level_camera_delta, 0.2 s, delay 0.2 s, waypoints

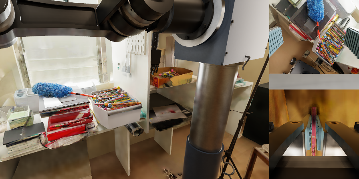R 114 286 1065, -7 100 5, 92 5 40, 6. L -254 -100 553, -30 84 46, 37 -34 86, 84. Camera 517, 0 33 95, 100 0 0

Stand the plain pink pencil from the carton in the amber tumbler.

R497493506500500500496 L500500500500500500500
